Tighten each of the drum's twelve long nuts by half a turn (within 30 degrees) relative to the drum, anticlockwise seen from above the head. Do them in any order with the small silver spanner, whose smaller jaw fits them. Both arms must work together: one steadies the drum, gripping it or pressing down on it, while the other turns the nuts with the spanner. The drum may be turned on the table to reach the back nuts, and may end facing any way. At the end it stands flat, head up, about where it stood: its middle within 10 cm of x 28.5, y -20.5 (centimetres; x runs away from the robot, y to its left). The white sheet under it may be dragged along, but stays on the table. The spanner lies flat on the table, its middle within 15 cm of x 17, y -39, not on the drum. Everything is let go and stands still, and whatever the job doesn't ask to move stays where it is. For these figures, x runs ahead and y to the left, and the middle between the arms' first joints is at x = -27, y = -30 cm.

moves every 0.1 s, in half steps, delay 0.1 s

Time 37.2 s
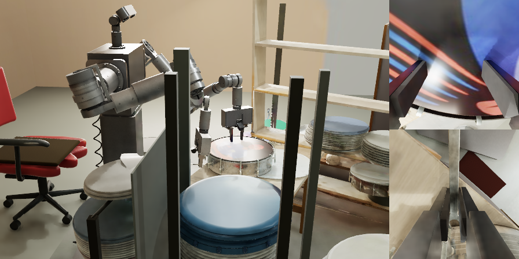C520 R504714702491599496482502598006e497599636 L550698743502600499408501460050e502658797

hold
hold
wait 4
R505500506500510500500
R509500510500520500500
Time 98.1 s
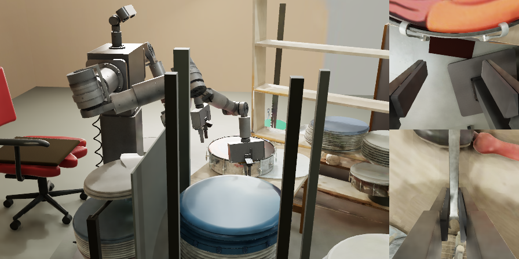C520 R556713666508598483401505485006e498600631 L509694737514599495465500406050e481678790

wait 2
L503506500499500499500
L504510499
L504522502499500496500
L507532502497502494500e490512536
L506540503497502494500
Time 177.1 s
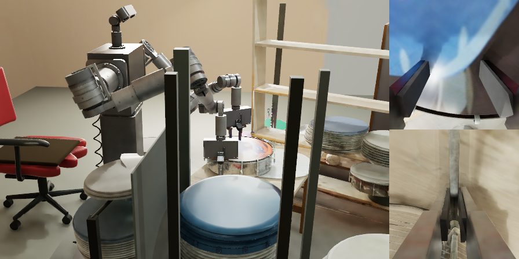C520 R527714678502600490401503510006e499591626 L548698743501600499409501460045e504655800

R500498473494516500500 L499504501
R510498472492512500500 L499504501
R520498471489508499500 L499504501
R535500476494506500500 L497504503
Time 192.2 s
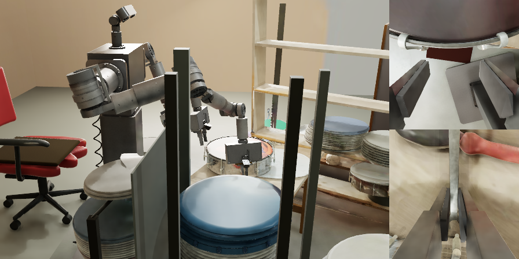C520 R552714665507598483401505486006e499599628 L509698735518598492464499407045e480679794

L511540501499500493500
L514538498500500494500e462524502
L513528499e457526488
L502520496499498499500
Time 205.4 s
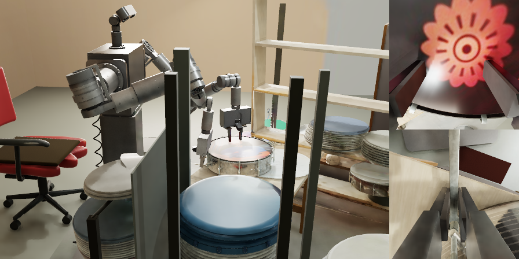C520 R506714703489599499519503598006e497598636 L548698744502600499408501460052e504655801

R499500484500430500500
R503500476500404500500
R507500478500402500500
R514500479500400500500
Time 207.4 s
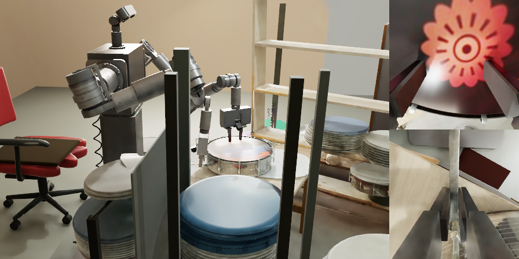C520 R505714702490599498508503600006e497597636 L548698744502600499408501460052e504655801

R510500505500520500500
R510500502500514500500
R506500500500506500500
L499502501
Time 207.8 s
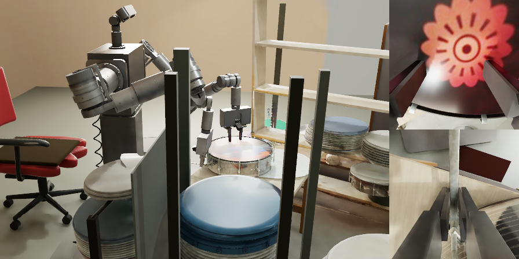C520 R506714703489599500522503598006e497598636 L548698744502600499408501460052e504655801

hold
hold
L497504500
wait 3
R499500496500478500500
R498500491500456500500
R499500484500428500500
R503500476500402500500
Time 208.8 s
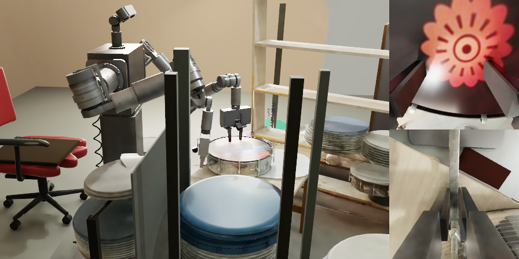C520 R505714701490599497496503600006e497598636 L548698744501600498408501460052e504655801

R508500476501396501500
R512500478501396501500
R512500486500422500500e497484506
R510500491500450500500e497480508
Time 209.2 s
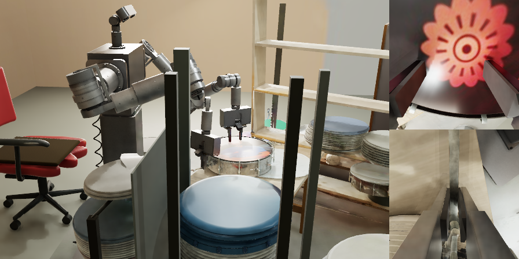C520 R508714696494599491427502568006e498599635 L548698744501600498408501460052e504655801

R505498490499480499500 L499504501
R496500493500504500500 L499504501
R489500494500522500500 L497504500
R483500493500536500500e497476503 L497502500
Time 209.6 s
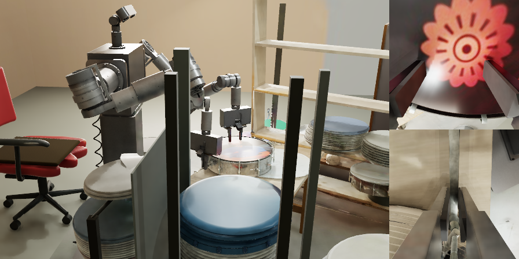C520 R508714696496600491418502558006e497597636 L548698744501600498408501460052e504655801

R479500503500550500500e497480506
R478498509499560499500 L499504501
R481500517500564500500 L499504501
R485500525500566500500 L499502501
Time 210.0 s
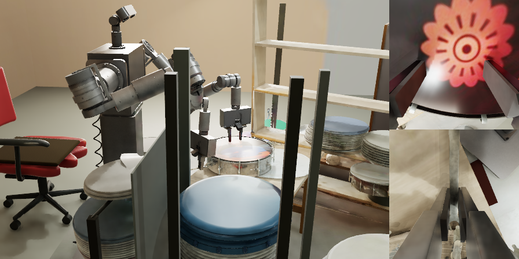C520 R504714696493599493452503588006e497594636 L548698744501600499408501460052e504655801

R493500525501560501500 L497502500
R500500524501554501500 L497504500
R508500517500544500500 L499504501
R506500513500532500500
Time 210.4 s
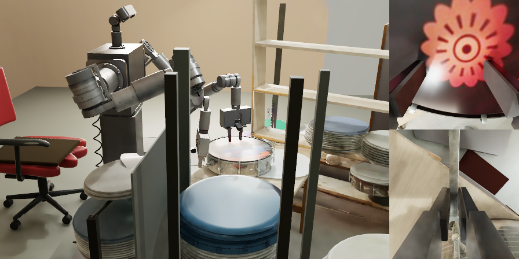C520 R504714701491600497494502600006e497596636 L548698744501600499408501460052e504655801

R509500510500530500500 L497502500
R511500509501530501500
R510500505500520500500 L499504501
R510500502500512500500 L499504501
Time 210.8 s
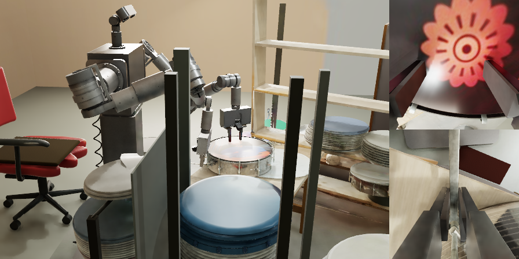C520 R506714703490599499517502599006e497597636 L548698744501600499408501460052e504655801

R504500502500506500500 L497504500
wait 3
L499502501
L499502501
L497504500
L497504500
R499500496500480500500 L499502501
R498500491500458500500 L499502501
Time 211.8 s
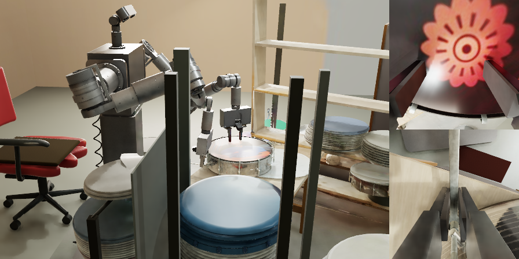C520 R506714703489599499517503598006e497598636 L548698744501600499408501460052e504655801

R501500483500426500500 L499504501
R503500476500402500500 L497504500
R507500478500398500500 L497504500
R512500478500396500500 L499504501
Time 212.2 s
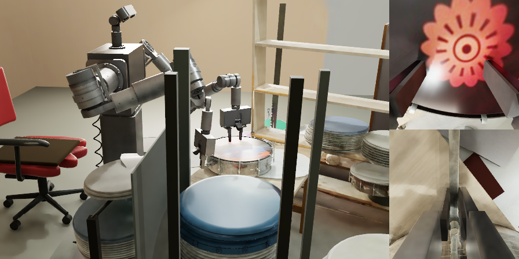C520 R506714698492599493456503590006e497599636 L548698744501600499408501460052e504655801

R511500485500422500500e498486504
R509500492500450500500e498484507 L497502500
R501500489500482500500 L497502503
R491500487499510501500 L499504501
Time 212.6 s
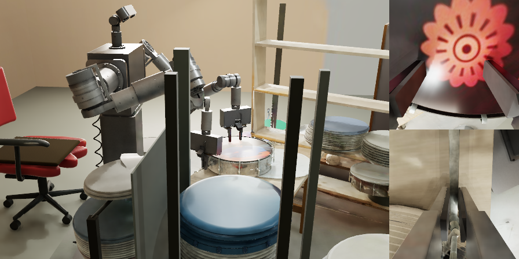C520 R509714696496600491418502557006e497597636 L548698744501600499408501460052e504655801

R488498484497516503500e497476503 L497504500
R485498481496518501500e495474507 L497502500
R497496473491514502500
R502498469491510505500 L499504501
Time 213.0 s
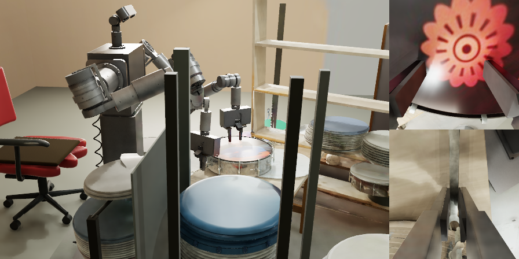C520 R506714692494599488425503566006e497594635 L548698744501600498408501460052e504655801

R512498468494510503500 L499504501
R520498463497512500500
R527500462501512499500e503478479 L497504500
R532502463504512499500e501476475
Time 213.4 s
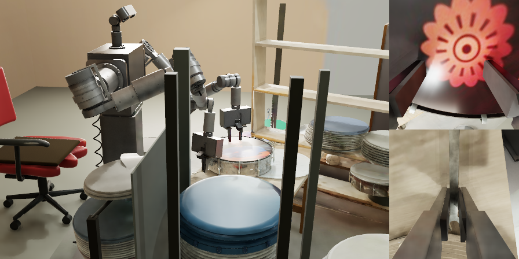C520 R509714685491599486430504572006e498593632 L548698744501600499408501460052e504655801

R533500468504512496500
R531500475507510493500
R523500484504506496500
R516500491501504499500
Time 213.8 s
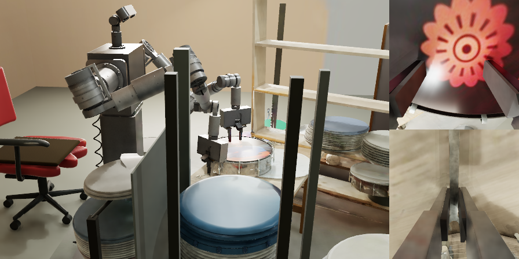C520 R515714679493599491436503577006e498590627 L548698744501600499408501460052e504655801

R507500499
R503500500
hold
Re498492507
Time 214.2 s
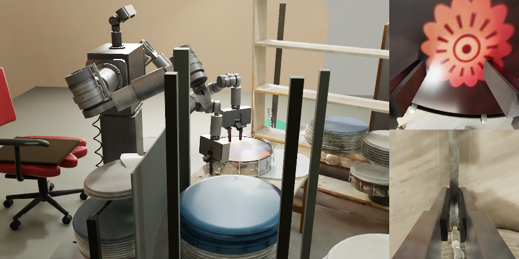C520 R517714679494599492437503578006e499589626 L548698744501600499408501460052e504655801

Re498492507
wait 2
L499502501
hold
L499504501
R501500504
R504500507
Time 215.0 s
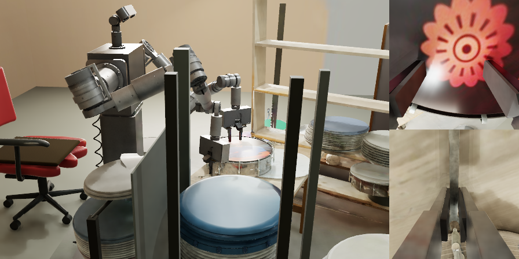C520 R517714679493599491437502578006e498589627 L548698744501600499408501460052e504655801

R502500509500510500500
R501500510500520500500
R502500511500526500500 L497502503
R502500514500530500500 L496502501
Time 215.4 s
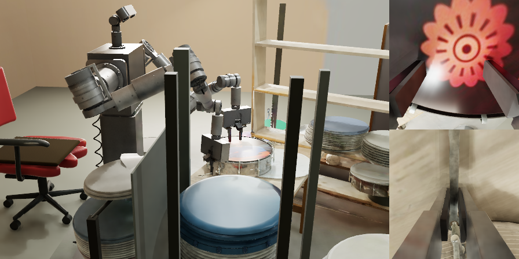C520 R518714681493599492445503584006e498589628 L548698744501600499408501460052e504655801

R504500513500530500500 L497504500
R506500513500528500500
R509502510501520499500
R510502508501512499500
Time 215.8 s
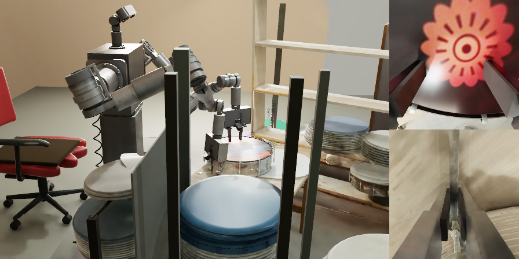C520 R519714683491599494465503594006e498590630 L548698744502600498408501460052e504655802

R506500503500506500500
hold
hold
hold
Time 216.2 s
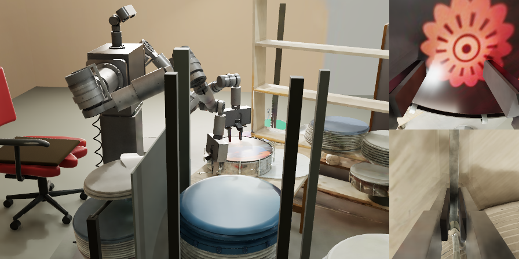C520 R519714683491599494469503595006e498590630 L548698744502600498408501460052e504655802

hold
L499504501
L499504501
L497504500
R502500496500480500500 L497504500
R500500492500458500500
R506500486500428500500
R514500482500404500500
R518500487501400501500
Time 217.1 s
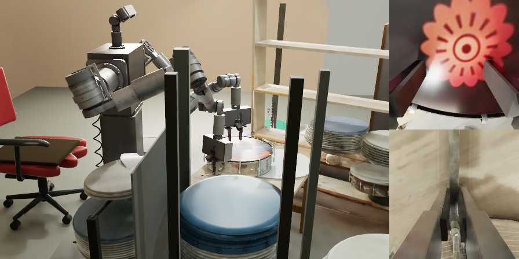C520 R520714681494599491438503579006e498591629 L548698744502600499408501460052e504655802

R520500490501400501500 L497502500
R517500492500426500500e499490499
R511500498500450500500e498486504 L499504501
R507500493500480500500
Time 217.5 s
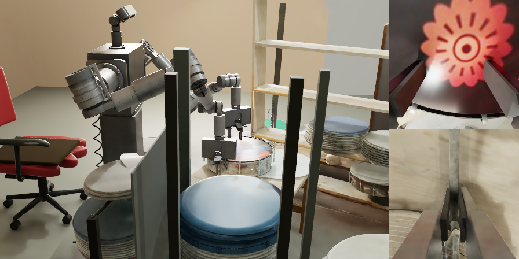C520 R525714678501599489401502515006e499591627 L548698744501600499408501460052e504655802

R500500492500506500500
R493500490500524500500
R488500487500536500500
R481500491500548500500
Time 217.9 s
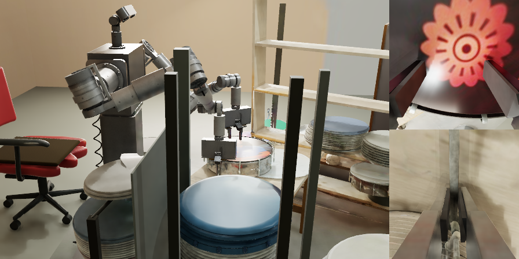C520 R524714678500599490403502523006e498590627 L548698744501600499408501460052e504655801

R475500496500560500500 L497502500
R476498506500564500500
R478498514500566500500
R486500518500560500500
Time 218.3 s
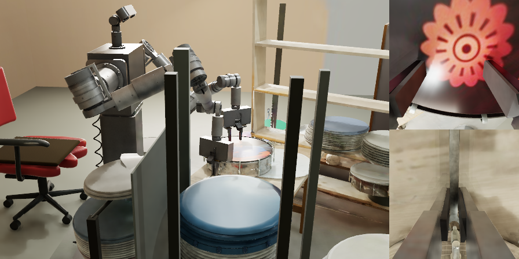C520 R519714678495599491424502565006e498588627 L548698744501600499408501460052e504655801

R493500519500554500500
R499500520500542500500
R503500516500532500500
R505500512500530500500
